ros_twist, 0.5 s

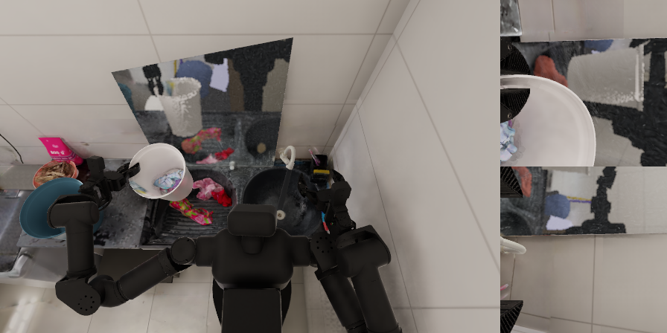R 266 -229 470, 95 14 -27, 14 -99 0, 105. L 364 508 336, 82 -28 -50, -25 -96 12, 15. Camera -173 4 1275, 50 1 -87, 0 -100 0

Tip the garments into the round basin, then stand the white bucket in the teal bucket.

right_twist: {linear: {x: 0.000, y: 0.000, z: 0.000}, angular: {x: 0.00, y: 0.00, z: 0.00}}
right_gripper: {position: 0.105}
left_twist: {linear: {x: -0.007, y: -0.145, z: -0.006}, angular: {x: 0.00, y: -0.23, z: -0.32}}
left_gripper: {position: 0.000}
